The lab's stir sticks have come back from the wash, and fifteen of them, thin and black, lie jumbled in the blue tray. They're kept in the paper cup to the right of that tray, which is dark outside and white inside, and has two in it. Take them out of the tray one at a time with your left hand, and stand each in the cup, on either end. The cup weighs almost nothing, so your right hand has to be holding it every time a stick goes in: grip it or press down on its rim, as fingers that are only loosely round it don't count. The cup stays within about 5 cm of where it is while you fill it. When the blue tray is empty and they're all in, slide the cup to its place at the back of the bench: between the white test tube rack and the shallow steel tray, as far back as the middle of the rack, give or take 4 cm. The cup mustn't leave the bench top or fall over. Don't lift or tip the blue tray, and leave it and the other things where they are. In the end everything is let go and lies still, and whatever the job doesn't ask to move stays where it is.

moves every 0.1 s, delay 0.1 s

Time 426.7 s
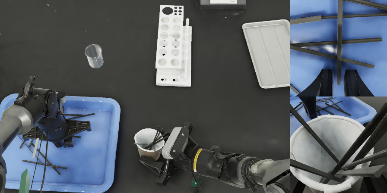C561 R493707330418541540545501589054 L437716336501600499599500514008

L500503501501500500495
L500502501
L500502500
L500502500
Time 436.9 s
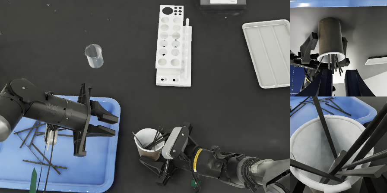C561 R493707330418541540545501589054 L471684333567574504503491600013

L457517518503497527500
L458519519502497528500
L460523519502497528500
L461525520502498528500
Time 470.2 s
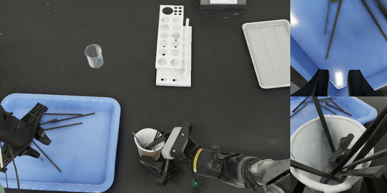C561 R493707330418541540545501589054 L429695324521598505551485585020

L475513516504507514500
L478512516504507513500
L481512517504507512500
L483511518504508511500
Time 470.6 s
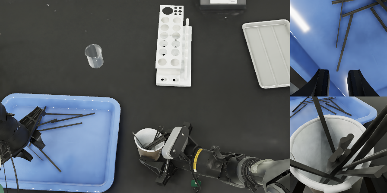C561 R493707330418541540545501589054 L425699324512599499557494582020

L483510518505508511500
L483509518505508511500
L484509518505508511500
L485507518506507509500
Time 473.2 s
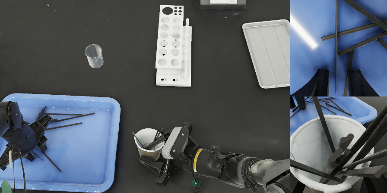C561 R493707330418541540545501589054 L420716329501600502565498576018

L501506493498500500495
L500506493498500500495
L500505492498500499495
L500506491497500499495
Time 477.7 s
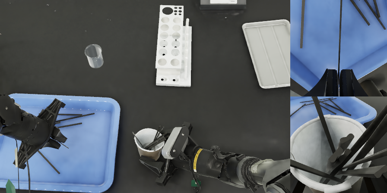C561 R493707330418541540545501589054 L445690327530594515550471582001

L557473497501492477500
L560469498499491474500
L561467498498491473500
L559466499496492473500
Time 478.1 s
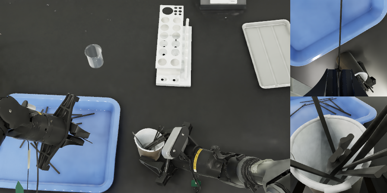C561 R493707330418541540545501589054 L461681326550584519536460584001

L558464500494492472500
L557463502493493472500
L556461503492493472500
L554463504489493472500
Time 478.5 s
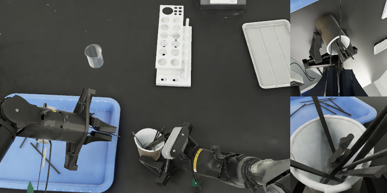C561 R493707330418541540545501589054 L476672325567572518522458588001

L553465505487494472500
L552469506485495473500
L551471507484495474500
L537478506487496480500
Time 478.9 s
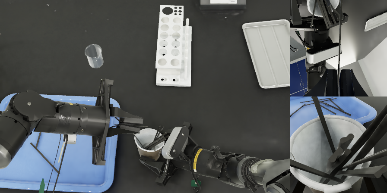C561 R493707330418541540545501589054 L493662325583554514507465594001

L535484508485496481500
L538487510482496480500
L534498515477494481500
L526507518475491482500
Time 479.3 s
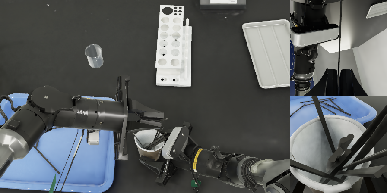C561 R493707330418541540545501589054 L503662327590544509500480598001

L512519515480492486500
L503526510485493489500
L497527505490495492500
L494524503494496493500
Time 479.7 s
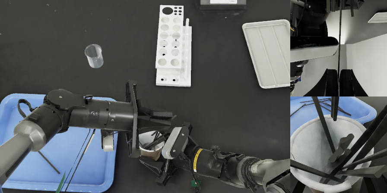C561 R493707330418541540545501589054 L505670330591540508493496600001

L494519502496497493500
L495514501497498493500
L497510500497499493500
L499504499497499493500
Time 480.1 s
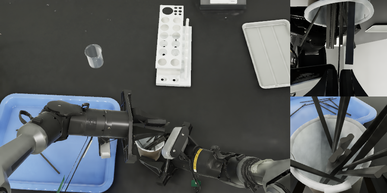C561 R493707330418541540545501589054 L501681331591540510491497600001

L500500498497499493500
L501498497496500493500
L501499497496500492500
L501499497496500492500
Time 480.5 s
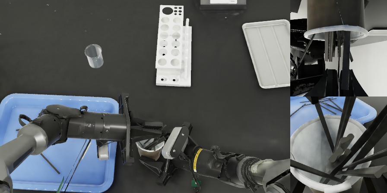C561 R493707330418541540545501589054 L500684331591541510490497599001

L501498496497500492500
L501497496497500492500
L503494496497500492500
L504492496496500492500
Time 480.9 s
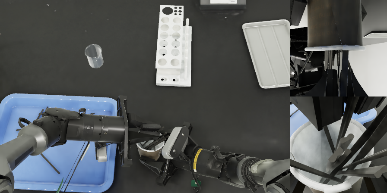C561 R493707330418541540545501589054 L499687331591541510490497599001

L505490496496500492500
L505489496496500492500
L505489496496500492500
L505489496496500492500
L504491497497500493500
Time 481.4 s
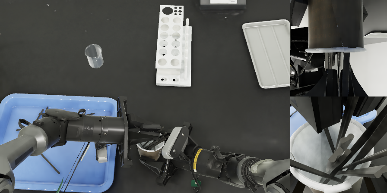C561 R493707330418541540545501589054 L500686331592538510490499599001

L502494498498500496500
L501497498
hold
hold
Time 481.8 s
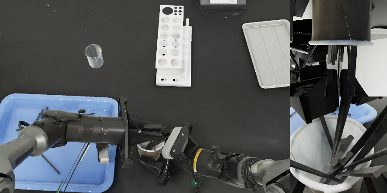C561 R493707330418541540545501589054 L500685330593535509490501599001

hold
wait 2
L500499500500500500512
L500499500500500500512
L500499500500500500507
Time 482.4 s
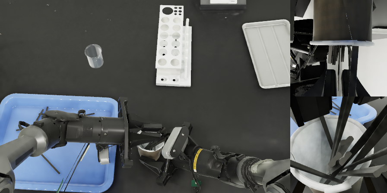C561 R493707330418541540545501589054 L500685330593535509490501599011

hold
hold
hold
L495496500503501501500
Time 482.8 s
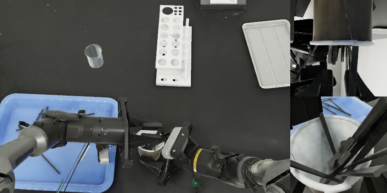C561 R493707330418541540545501589054 L500685330593535510489501599011

L491493499506502503500
L481490497511504508500
L474490495513505511500
L465493494515506516500
L460497494515505518500
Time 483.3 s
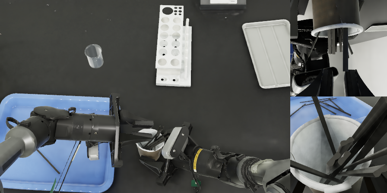C561 R493707330418541540545501589054 L492680329590542510495488599011

L457502494515505521509
L456505494514504522509
L455509495513504523505
L455512497512503524500
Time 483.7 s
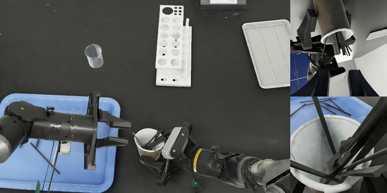C561 R493707330418541540545501589054 L479679326581558512507471595020

L455515497510503525500
L455517499510503525500
L454519500509503526500
L453520502509504526500
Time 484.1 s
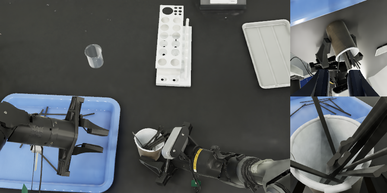C561 R493707330418541540545501589054 L466682323566574513522465591020

L453522503507504526500
L453523505507505527500
L453524505506506527500
L454524507505507527500
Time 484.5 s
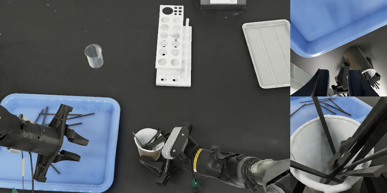C561 R493707330418541540545501589054 L453687319547588511538469587020

L454525508504508527500
L456525509504509526500
L467520512504506520500
L472521514503507517500
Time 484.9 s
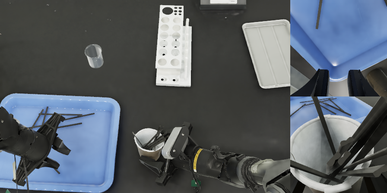C561 R493707330418541540545501589054 L441692317527596507552480583020

L476522513502508516500
L476522514502509516500
L479519515503508514500
L483517515503508513500
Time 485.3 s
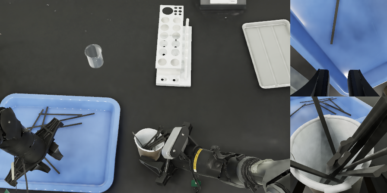C561 R493707330418541540545501589054 L436697316516599501559489580020

L486516516503508511500
L487516516503508511500
L487516517504508510500
L488515517504509510500
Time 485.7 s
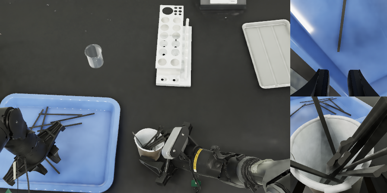C561 R493707330418541540545501589054 L435700316510599498564495577020

L488515517504509510500
L489513517504508509500
L490510518505506508500
L491508518506505506500
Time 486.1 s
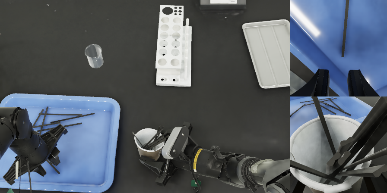C561 R493707330418541540545501589054 L434702315505600495567500574020

L492506518507504505500
L492506518507505505500
L492506518507505505500
L493505515506504504500
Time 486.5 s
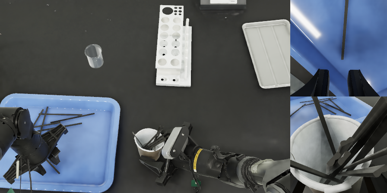C561 R493707330418541540545501589054 L433703317503600497568500573020

L495503511504503503500
L498501508503502501500
L499500504
L500499502
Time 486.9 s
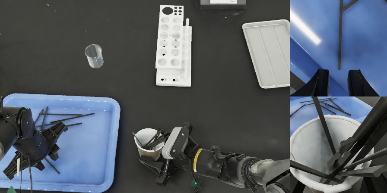C561 R493707330418541540545501589054 L432704320501600500570499572020

hold
hold
hold
L501515501
L501530501
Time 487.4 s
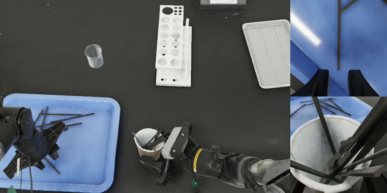C561 R493707330418541540545501589054 L432704320501600501570499571020

L501530500
L501529496
L501526496
L501522495
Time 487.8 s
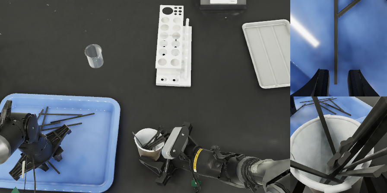C561 R493707330418541540545501589054 L432713321501600501570498571020

L501517496
L501510495499500500495
L501507495498500500495
L501507494498499500495
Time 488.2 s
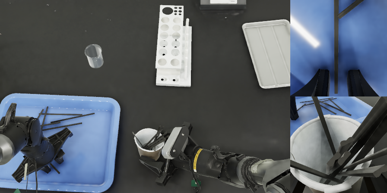C561 R493707330418541540545501589054 L432716321501600502570498571017

L501507494498499500495
L501507494498499500495
L502507495498499500495
L502507495498499499495
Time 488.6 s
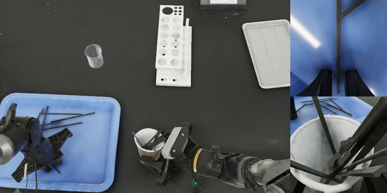C561 R493707330418541540545501589054 L431716321500600502571499571010

L502506495499499499495
L502506496499499499495
L503506495
L502505495
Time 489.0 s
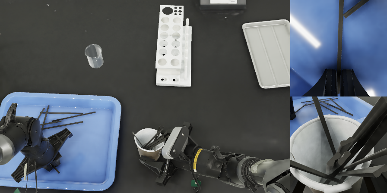C561 R493707330418541540545501589054 L431716321500600502571499571003

L502505495
L502505495499499499509
L502500495
L501494495
L500493495
L498492495
L496489496
L494486496
L495481497
L496477499
